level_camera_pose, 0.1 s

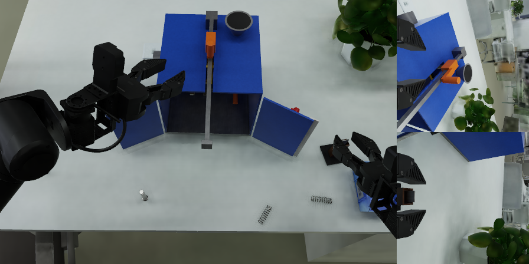R 373 776 378, -16 45 88, 98 0 18, 42. L -68 581 453, 53 42 73, 80 2 -60, 47. Camera 871, -1 89 46, 100 1 0
R593694345484545588598500518042 L483645363553542573580502440047

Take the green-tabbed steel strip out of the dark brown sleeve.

R593694345484545588598500518013 L488644365553538576581501442048
